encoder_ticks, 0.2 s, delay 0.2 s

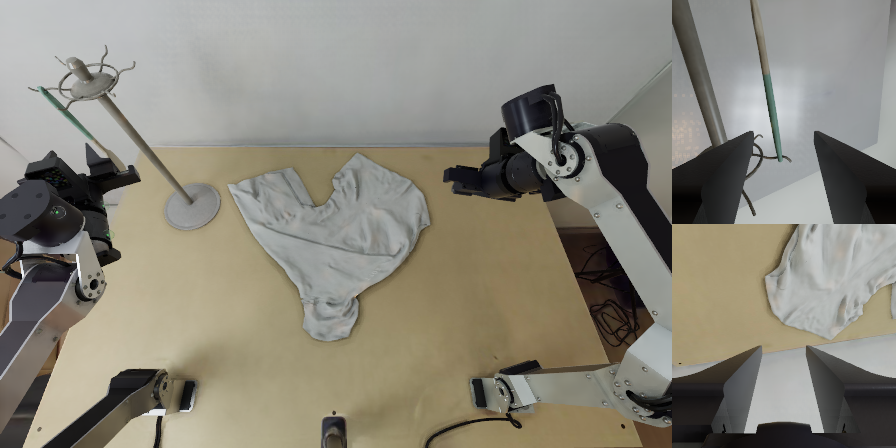R joints 16 92 100 -72 0 20, 353 -253 240, 41 11 -90, 5 99 15, 41. L joints 1 61 47 14 -28 7, 362 431 330, 88 47 0, -47 88 12, 46. Camera 41 3 702, 46 -1 -89, 0 -100 1
2230,3097,3184,1224,2045,2273,41,2058,2741,2583,2204,1729,2126,46

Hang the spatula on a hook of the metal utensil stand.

done
